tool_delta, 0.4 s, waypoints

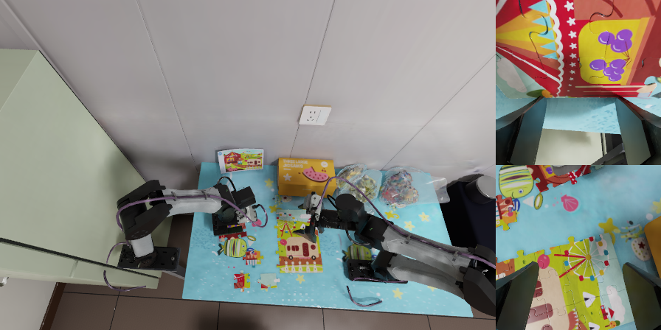R 179 886 257, -86 45 24, 27 1 96, 87. L -107 987 272, -1 100 0, 14 0 -99, 72. Camera 1001, 0 88 47, 100 -1 0

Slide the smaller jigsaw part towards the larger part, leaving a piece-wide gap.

R500500500 L517512501499501508501
